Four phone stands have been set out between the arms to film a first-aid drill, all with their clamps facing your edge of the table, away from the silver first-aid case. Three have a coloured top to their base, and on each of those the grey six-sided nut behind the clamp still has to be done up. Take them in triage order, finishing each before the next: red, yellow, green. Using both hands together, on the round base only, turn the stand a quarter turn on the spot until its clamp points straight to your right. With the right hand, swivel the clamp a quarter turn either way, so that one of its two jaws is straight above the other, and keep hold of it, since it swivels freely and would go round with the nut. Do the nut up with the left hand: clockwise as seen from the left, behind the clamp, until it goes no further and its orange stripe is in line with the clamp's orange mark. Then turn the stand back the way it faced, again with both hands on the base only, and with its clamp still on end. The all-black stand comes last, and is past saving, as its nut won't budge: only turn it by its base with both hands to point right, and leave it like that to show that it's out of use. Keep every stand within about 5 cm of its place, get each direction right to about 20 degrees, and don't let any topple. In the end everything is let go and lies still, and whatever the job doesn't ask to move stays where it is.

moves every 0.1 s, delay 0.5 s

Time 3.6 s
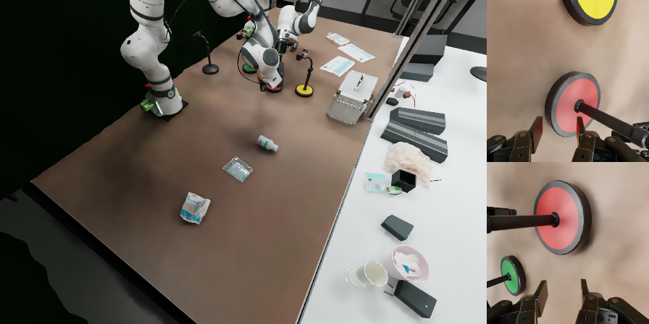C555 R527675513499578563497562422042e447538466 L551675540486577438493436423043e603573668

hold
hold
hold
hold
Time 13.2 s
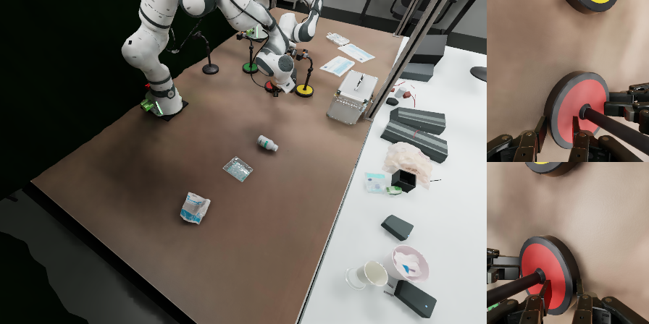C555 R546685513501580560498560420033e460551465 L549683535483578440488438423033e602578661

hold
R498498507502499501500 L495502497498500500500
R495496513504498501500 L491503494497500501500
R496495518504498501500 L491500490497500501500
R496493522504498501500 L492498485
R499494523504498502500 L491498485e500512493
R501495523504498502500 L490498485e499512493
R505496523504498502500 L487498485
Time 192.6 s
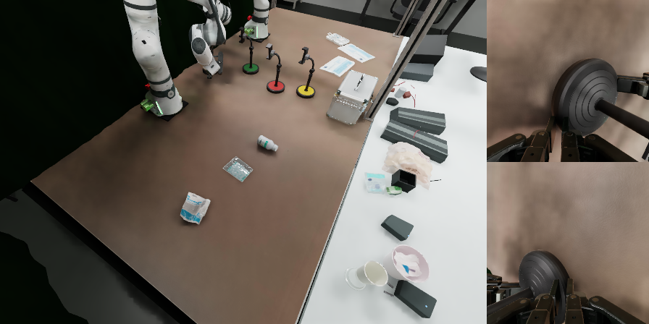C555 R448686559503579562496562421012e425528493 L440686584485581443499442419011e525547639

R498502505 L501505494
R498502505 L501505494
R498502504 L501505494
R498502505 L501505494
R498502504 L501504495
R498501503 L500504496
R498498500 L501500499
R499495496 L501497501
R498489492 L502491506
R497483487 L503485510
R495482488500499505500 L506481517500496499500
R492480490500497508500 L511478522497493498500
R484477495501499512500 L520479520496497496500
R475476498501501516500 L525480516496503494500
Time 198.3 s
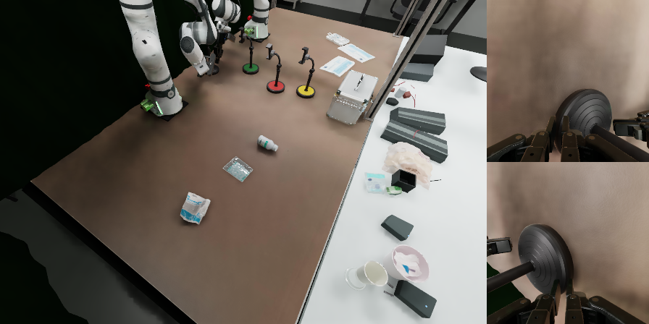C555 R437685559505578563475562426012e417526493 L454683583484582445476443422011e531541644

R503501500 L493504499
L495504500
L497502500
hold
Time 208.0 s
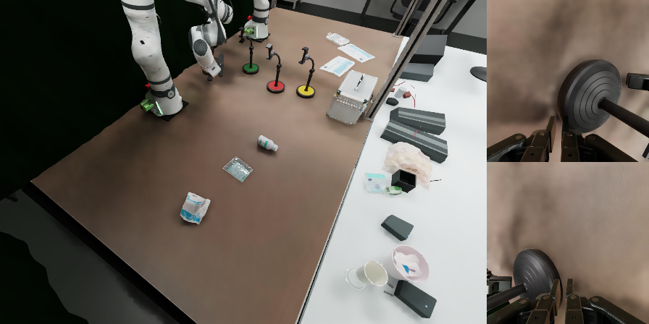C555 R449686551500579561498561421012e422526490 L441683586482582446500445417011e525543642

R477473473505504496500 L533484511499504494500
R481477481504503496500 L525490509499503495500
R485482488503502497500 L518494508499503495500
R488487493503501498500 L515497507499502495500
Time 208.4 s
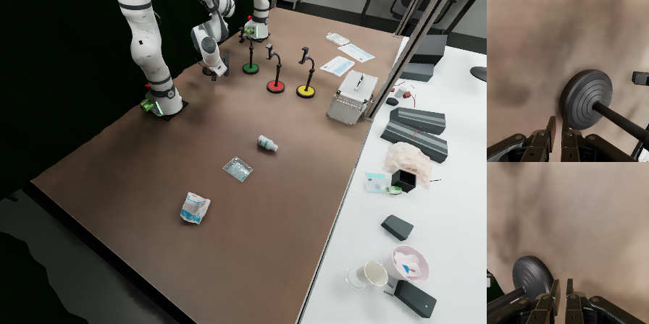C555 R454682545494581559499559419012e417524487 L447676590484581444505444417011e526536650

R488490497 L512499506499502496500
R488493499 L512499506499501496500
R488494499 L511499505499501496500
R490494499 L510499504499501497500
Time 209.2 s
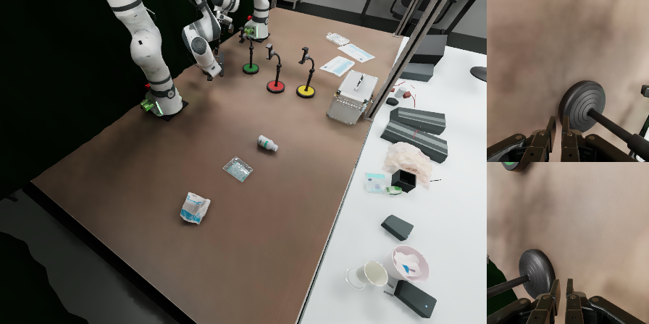C555 R451676538501578562497562422012e401521484 L454672593485582444501444417011e527530659

hold
R500501501
R500502501
R501502501
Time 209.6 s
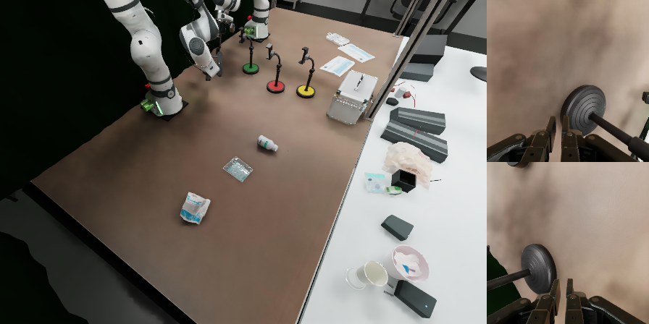C555 R449675537501578563498563422012e398521483 L456672594486581444499443418011e527529661

R501502501
R501502501
R501502501
R501502501
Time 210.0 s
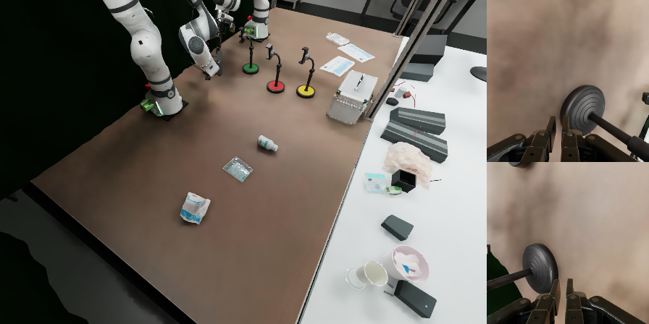C555 R449674537501578563498563422012e396521483 L456671594486581443499443418011e527529662

R501502500
R501502501 L499501499
L499501499
L499501499
L499501499
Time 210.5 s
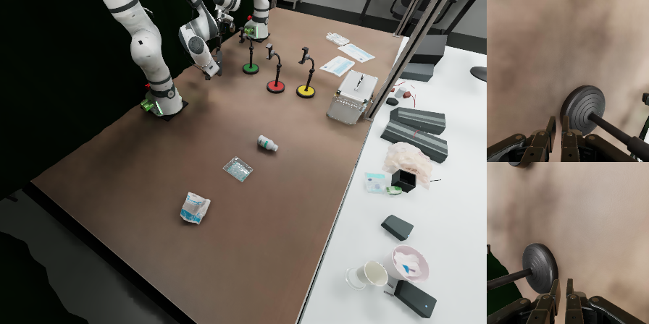C555 R449674537501578563498563422012e396521483 L456671594486581443499443418011e527529662

R501501498 L499501499
R501500498
R501500497
R502500497
R501500498
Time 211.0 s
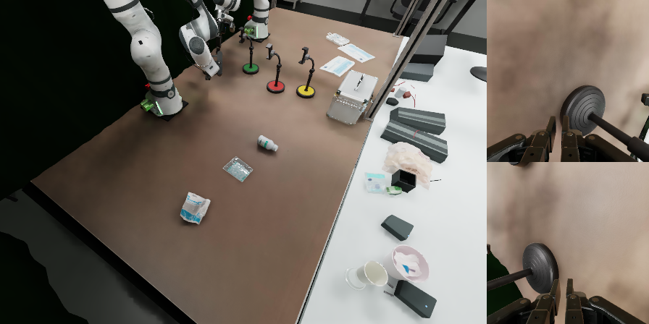C555 R449675538500577563498563423012e397521483 L456671594486581443499443418011e527529662

R501500498
hold
hold
R501499499500500500540 L500500500500500499540
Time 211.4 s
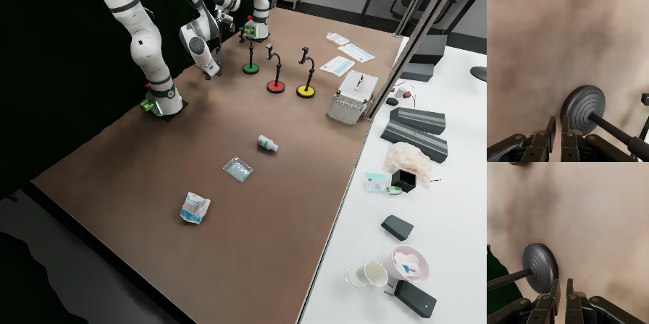C555 R449675538500578563497563423012e397521483 L456671594486581444499443418011e527529661

R501499499500500500540 L500500500500500499540
R501499499500499500540 L500500500500500500540
R501499499500500500540 L500500500500500500540
R501499499500500500540 L500500500500500500540
R500499500500500500538 L500500500500500500540
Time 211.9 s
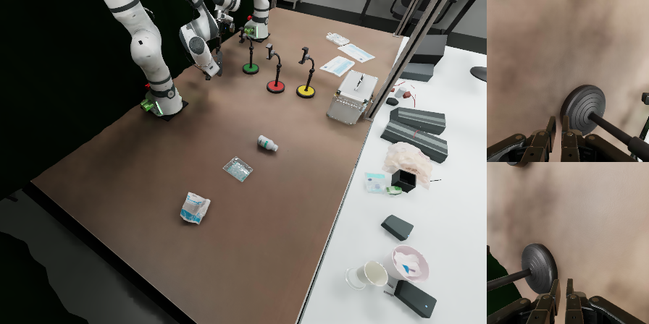C555 R449675537501578563497563422013e397521483 L456671593486581444499443418012e527529661

R500499500500500500528 L500500500500500500532
R500499500500499500519 L500500500500500500523
R500499500500500500509 L500500500500500500515
L500500500500500500506
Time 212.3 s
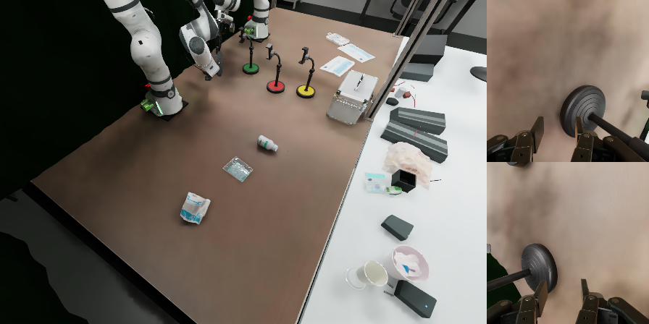C555 R449675537501578563498563422048e397521483 L456672593486582444499443418044e527529661

hold
hold
hold
hold
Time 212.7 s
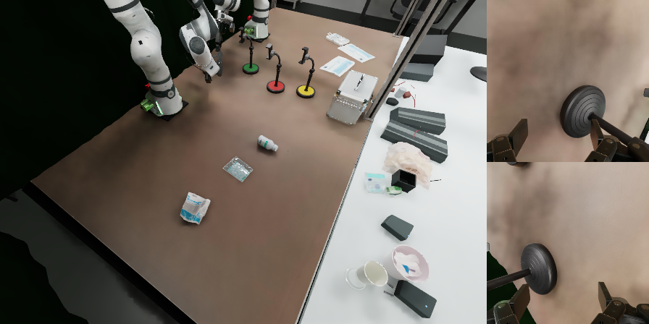C555 R449675537500578563498563422081e397521483 L456672593486582444499443418077e527529661

hold
hold
hold
hold
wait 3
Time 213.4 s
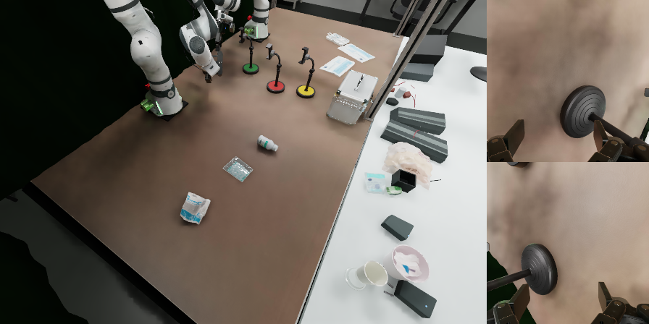C555 R449675537500578563498563422081e397521483 L456672593487582444499443418080e527529661

hold
hold
hold
hold
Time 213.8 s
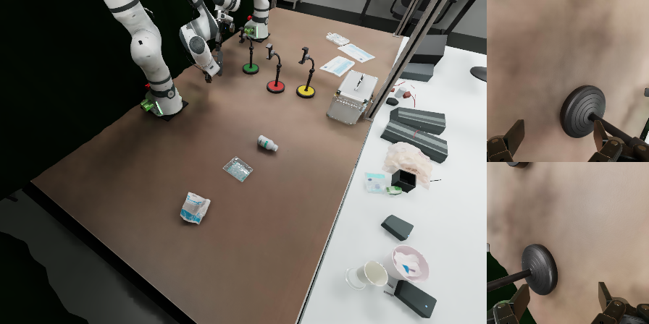C555 R449675537501578563498563422081e397521483 L456672593487582444499443418080e527529661

hold
hold
hold
hold
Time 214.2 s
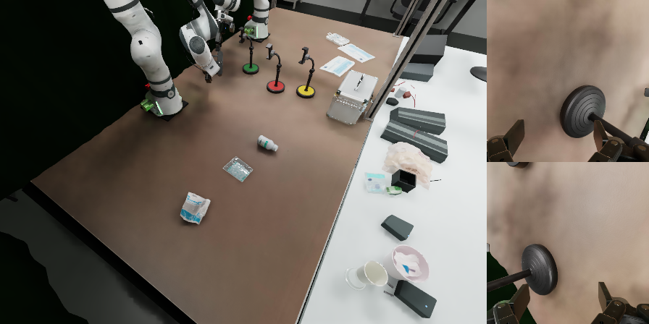C555 R449675537501578563498563422081e397521483 L456672593487582444499443418080e527529661

hold
hold
hold
hold
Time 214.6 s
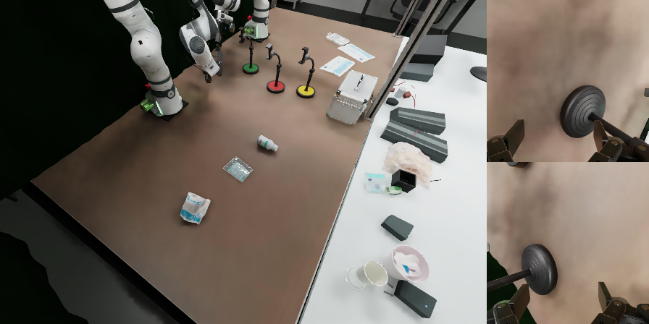C555 R449675537501578563498563422081e397521483 L456672593487582444499443418080e527529661

done
